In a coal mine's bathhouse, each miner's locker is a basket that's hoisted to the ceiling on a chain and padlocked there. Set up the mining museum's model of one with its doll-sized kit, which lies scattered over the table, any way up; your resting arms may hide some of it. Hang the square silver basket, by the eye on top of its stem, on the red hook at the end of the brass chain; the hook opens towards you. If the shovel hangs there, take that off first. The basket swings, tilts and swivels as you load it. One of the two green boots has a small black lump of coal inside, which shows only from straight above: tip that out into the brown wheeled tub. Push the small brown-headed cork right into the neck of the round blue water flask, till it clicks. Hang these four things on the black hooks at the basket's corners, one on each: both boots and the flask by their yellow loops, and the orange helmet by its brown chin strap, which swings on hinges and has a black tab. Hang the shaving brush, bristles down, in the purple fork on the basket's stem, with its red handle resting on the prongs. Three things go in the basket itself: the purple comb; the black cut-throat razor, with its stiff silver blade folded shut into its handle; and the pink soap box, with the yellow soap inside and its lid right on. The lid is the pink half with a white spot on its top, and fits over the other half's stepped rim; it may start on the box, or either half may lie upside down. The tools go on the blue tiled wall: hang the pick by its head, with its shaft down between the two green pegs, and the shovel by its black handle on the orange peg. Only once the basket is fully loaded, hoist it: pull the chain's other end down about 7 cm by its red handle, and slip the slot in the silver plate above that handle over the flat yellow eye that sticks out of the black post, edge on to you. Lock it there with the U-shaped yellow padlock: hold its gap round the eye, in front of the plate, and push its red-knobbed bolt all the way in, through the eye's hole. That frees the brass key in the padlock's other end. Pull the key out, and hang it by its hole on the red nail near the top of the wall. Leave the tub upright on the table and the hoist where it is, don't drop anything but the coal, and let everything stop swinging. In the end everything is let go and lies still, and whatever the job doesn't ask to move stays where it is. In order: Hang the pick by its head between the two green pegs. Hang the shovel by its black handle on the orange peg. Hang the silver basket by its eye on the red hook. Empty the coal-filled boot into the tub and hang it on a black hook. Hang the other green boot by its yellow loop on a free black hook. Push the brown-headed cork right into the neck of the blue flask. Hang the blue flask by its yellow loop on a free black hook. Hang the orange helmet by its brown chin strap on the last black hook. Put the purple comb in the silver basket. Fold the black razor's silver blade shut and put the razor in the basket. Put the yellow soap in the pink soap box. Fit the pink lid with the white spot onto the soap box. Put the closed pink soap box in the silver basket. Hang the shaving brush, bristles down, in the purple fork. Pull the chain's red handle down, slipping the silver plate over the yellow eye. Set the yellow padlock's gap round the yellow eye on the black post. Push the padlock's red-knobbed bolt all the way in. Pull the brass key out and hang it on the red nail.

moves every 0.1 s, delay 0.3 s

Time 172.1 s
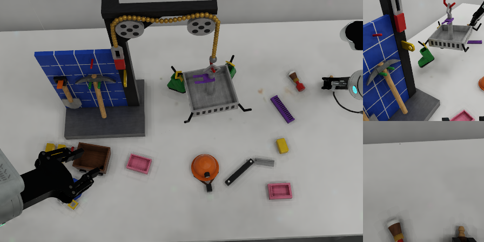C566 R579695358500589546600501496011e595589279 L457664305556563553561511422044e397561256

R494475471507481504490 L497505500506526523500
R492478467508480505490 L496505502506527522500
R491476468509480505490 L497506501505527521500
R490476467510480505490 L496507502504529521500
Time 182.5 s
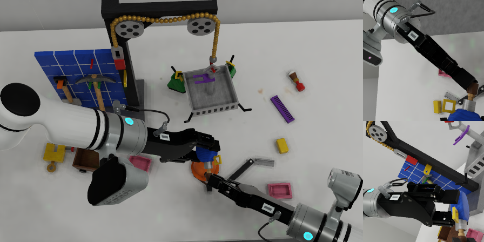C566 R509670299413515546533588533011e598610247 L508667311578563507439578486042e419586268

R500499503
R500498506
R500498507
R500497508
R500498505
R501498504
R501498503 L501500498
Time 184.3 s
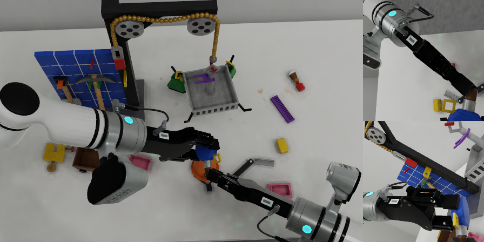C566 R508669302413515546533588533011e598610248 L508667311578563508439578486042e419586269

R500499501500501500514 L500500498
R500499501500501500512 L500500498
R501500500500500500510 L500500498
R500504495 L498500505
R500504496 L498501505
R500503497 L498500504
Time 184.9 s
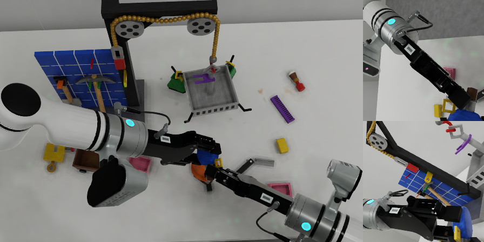C566 R508668303413514548532589533021e598610248 L509667309578562506439578486042e419586269

R500502498 L499500502
R506500495 L499500502
R512498492
R515499492
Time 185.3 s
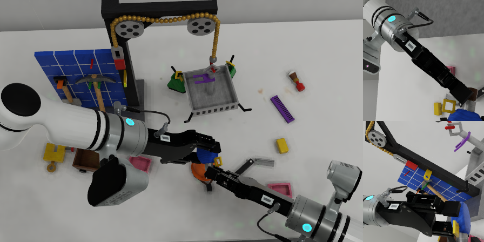C566 R509669303413515547533588533022e598610248 L508667310578563507439578486042e419586269

R509499495
R507499496
R507498496
R508499496
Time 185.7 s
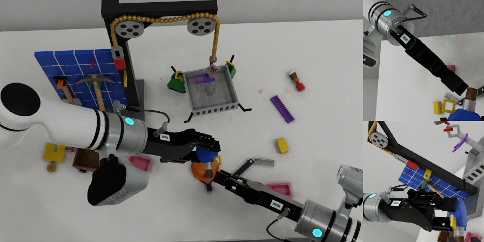C566 R512668300413515547533588533022e601608247 L508667311578563507439578486042e419586269

R507499496
R506499496
R506499496
R505499497
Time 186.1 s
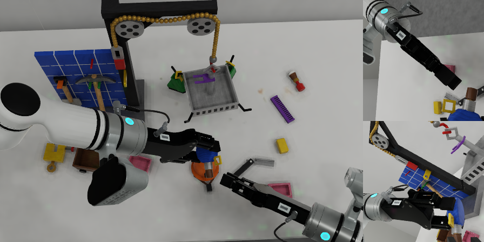C566 R515668299413515546533588533022e603608246 L508667311578563507439578486042e419586269

R503500498
hold
hold
hold
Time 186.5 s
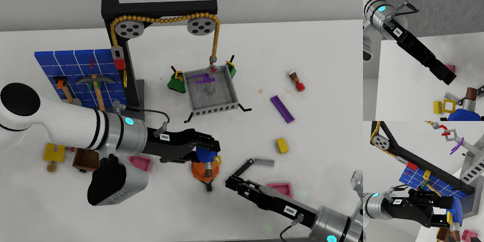C566 R517668298413515546533588533022e604607245 L508667311578563507439578486042e419586269

hold
R512499502504500494500 L493495504494491503490
R523498504509500487500 L485490507489482506490
R539498509513500480500 L482488509489478507490
R545498510514500476500 L482490510489477507490
R550498511515498474500 L484493510490476505490
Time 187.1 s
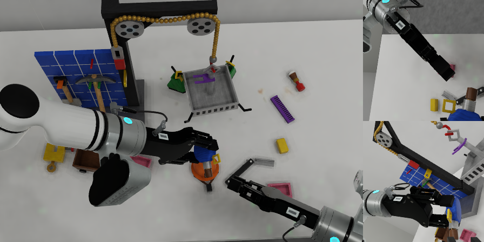C566 R519667298413517547537585538022e607605245 L507666311575565509439575474042e417583269

R550498510514497473500 L485494511491476504490
R551498511514496473500e524467485 L484499512491475504490
R549497510513494473500e520468486 L484500518492475503490
R549498509513493473500 L485501520493476502490
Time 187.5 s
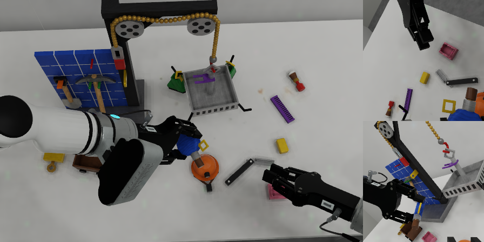C566 R535666302420533550560558556022e620593241 L499664313564574521449562441042e414568273

R548497509512492474500 L484503519493476501490
R542498508509493477500 L492502511497486501490
R535497508508493481500 L500500503500496500490
R518497505504496490500 L503500498
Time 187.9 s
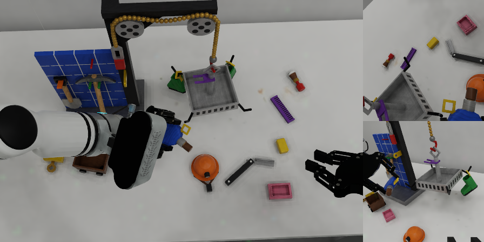C566 R554664306431550552568521570022e628580237 L491666320552579532473551418042e419558279

R507498503501499497500
R500498502
R500499502
hold
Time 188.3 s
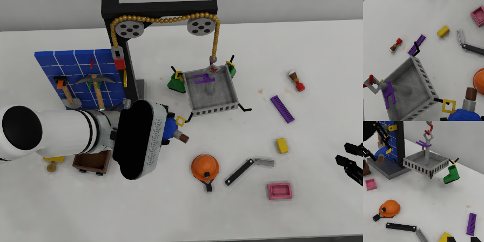C566 R565664309438559552565501576022e630572238 L490666322549580536480550416042e421556280

hold
L502504500
L504508502501500501490
L505510504
L505510504
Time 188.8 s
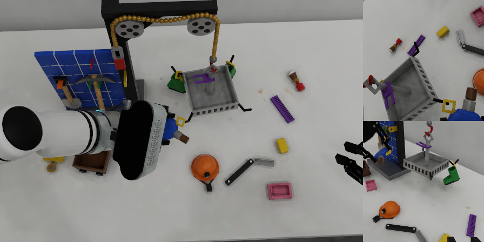C566 R565663309438559552565501576022e631572238 L490666321549580535480550416042e421557281

L505510505
L505510504
L505508503502497496490
L505507502504494492490
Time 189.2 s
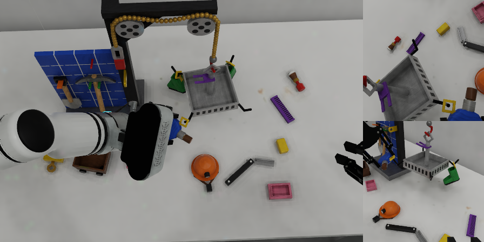C566 R565663309438559552565501576022e631572238 L492670323548580536479551416042e423561281

L501508499504490489490
L500508498504489488490
L499508496503489487490
L500508496503489486490
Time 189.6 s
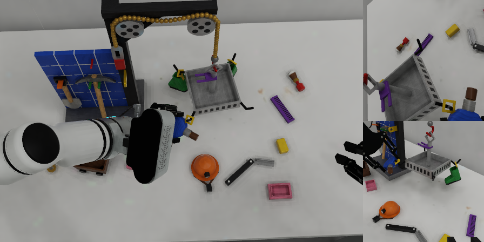C566 R565663309438559552565501576022e631572238 L495672325552574542488556418042e420570277

L500509495503490486490
L501510493502490485490
L502511491502491484490
L505513488500491483490
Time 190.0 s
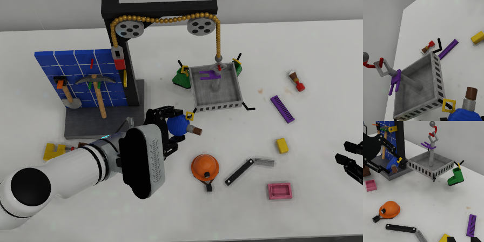C566 R565663309438559552565501576022e631572238 L496672326558559556510563423042e414591257

L512511485499491481490
L514503492501492480490
L509501496500495487490
L508499497499498494490
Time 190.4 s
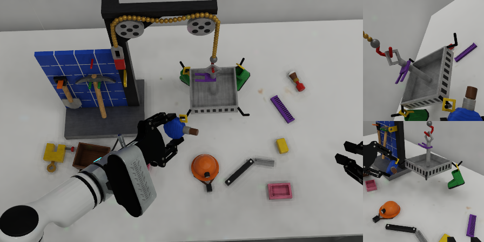C566 R565663309438559552565501576022e631572238 L495675326561544566531564430042e429613228

L503498500
Le496499502
Le495499503
L498500501
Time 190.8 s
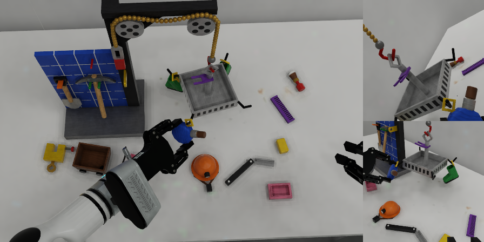C566 R565663309438559552565501576022e631572238 L498676324562534570543559432042e440617223

hold
hold
hold
hold
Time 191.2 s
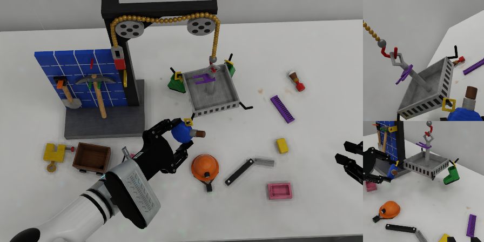C566 R565663309438559552565501576022e631572238 L497676324562534571544559433042e439616224

hold
hold
hold
hold
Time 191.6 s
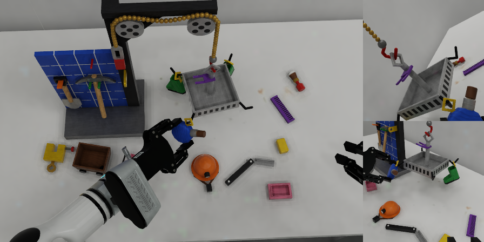C566 R565663309438559552565501576022e631572238 L498675324562534571544559433042e439616224

L500500500500500500514
L500500500500500500507
L500500500500500500505
hold
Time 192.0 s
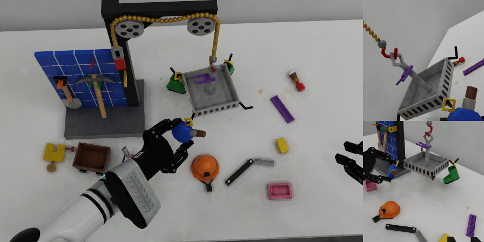C566 R565663309438559552565501576022e631572238 L498675324562534571544559433042e439616224

hold
hold
L495498495
L492496491
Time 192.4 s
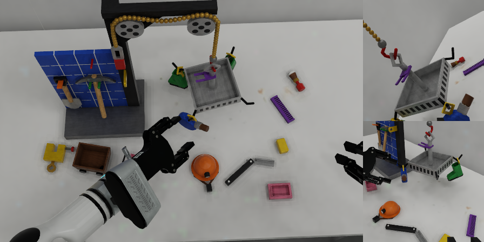C566 R565663309438559552565501576022e631572238 L498675324562534571544559433049e439616223

L490496491
L494498494e489497497
L495498495e488497498
L493497496
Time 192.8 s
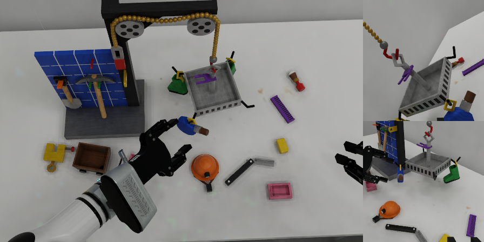C566 R565663309438559552565501576022e631572238 L496674322562534570544559433049e437616222

L493497496
L494498495
L495497495
L496497495
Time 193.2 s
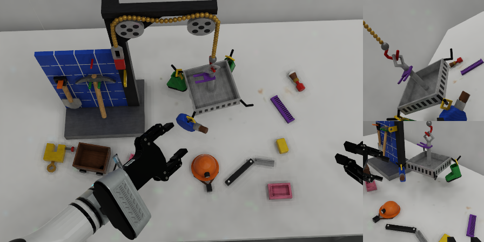C566 R565663309438559552565501576022e631572238 L494673320562534570544560433049e434615220

L497498497
Le495498502
Le496499503
hold
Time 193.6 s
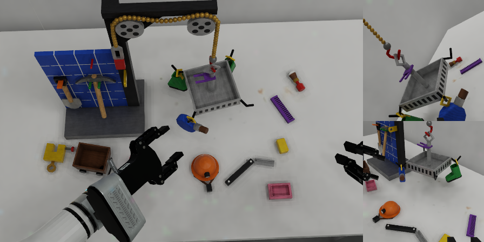C566 R565663309438559552565501576022e631572238 L492673318562534571544560433049e432614218

hold
hold
hold
hold
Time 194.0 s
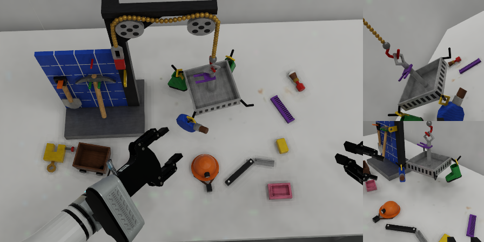C566 R565663309438559552565501576022e630572238 L492673318562534570544559432049e430613218

hold
R489505498495503498500 L491497498495499498500
R478511496489506496500 L482495495490498495500
R465514493485508495500 L466493492485496495500
R461518492483511493500 L459492489482495495500
R454519491482512493500 L452490489481494496500
R453519492482512493500 L450490488479493495500
R451517492483512493500e460540550 L451489488480492496500
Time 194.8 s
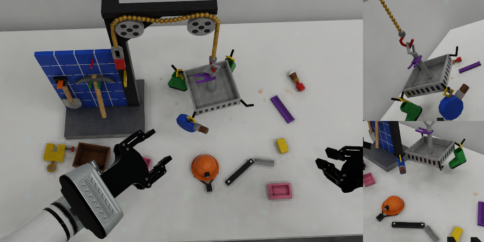C566 R554669307451573547575508566022e627576245 L483669314563541566554538425049e417605218

R450517491484513492500e447539553 L453490489481492496500
R450517490485512491500 L462492491484494497500
R448518488485512492500 L469493493488495499500
R449518489486513491500 L484495496494498500500
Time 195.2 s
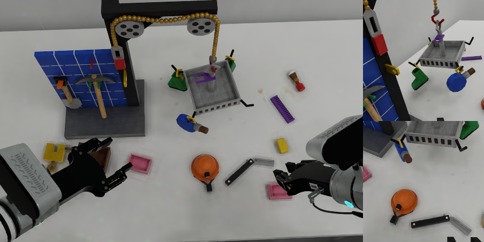C566 R540677304467587536587512549022e616588258 L467665309561552560564512424049e402592220

R449518487486513490500 L493499499
R454514487488511492500
R460512488490510493500
R478507492495505496500
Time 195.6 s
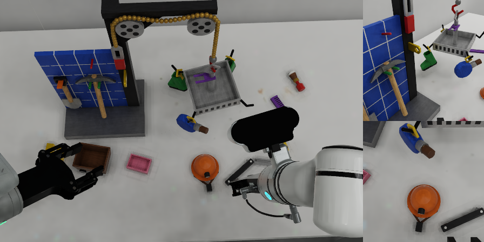C566 R523685301488597523596506527022e587600273 L458663307559558556569500427049e395581222

R489502494e487496504
R499501497e499496504
hold
hold
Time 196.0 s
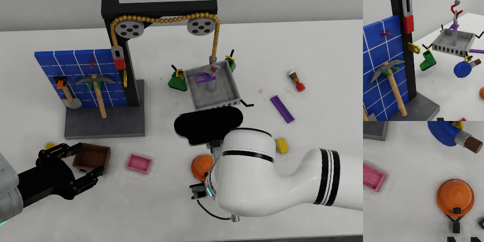C566 R511688297498599514599500516022e565601276 L458663307559559556569500427049e395581222

hold
R499506504
R498511508500501500500
R498508505
R496507502e495494506
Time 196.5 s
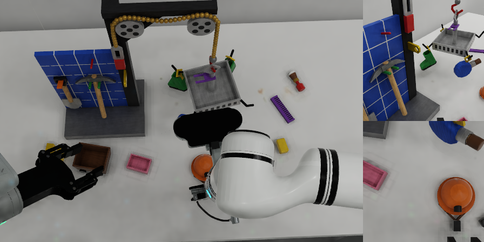C566 R511689298498599514599500516022e565600277 L458663307559559555569500427049e395581222

R497508502e495492507
R500507504
R500504503
R499505501
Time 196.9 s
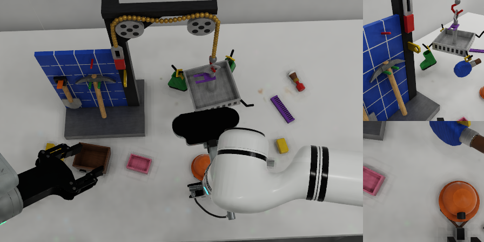C566 R510693299498599514599500515022e564599278 L458663307559559555569500427049e395581222

R498506500
R499507499e495494504
R499506499e496493506
R500502502
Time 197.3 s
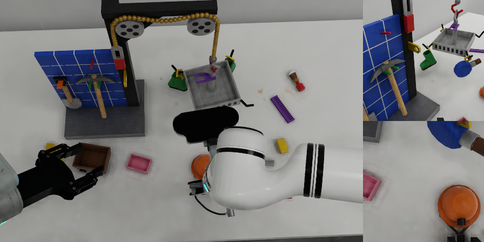C566 R510695301498599514599500515022e563598278 L458663307559559555569500427049e395581222

hold
R500500500500501500478
R500501500500501500478
R500501500500500500488
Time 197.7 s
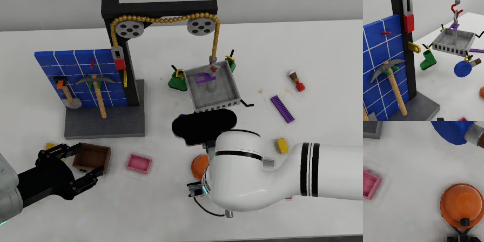C566 R510697300498599514599500515022e562597279 L458663307559559555569500427049e395581222

R500501500500500500492
R500501500500500500492
R500501499500500500492
hold
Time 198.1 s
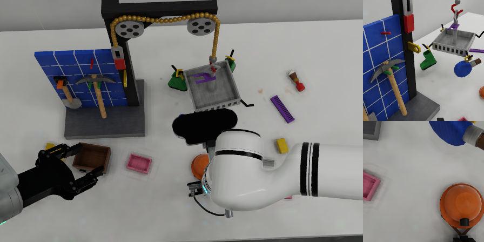C566 R510697301498599514599500515009e562597280 L458663307559559555569500427049e395581222

hold
R500488499
R500476499
R501469503500501500492
R503468504501503501492
R508472505503511506492
R513478506504517510492e537497501
R521485509503523513492e548504492
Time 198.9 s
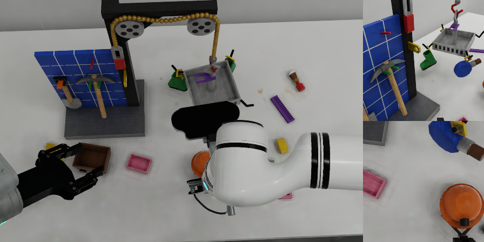C566 R510688300497599513599501514009e565594282 L458663307559559555569500427049e395581222

R522488510503526516492
R521490511503527518492
R519491510502526519492
R517490511500526519492
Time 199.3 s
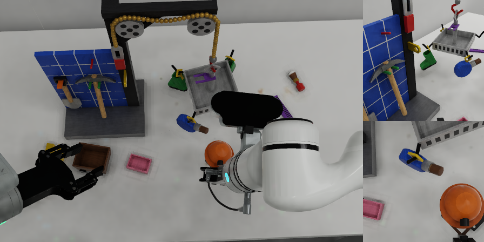C566 R515679302484597520596520483009e581594279 L458663307559559555569500427049e395581222

R517490512498526520492
R514490513497525521492
R514491513497525521492
R512490512495524522492
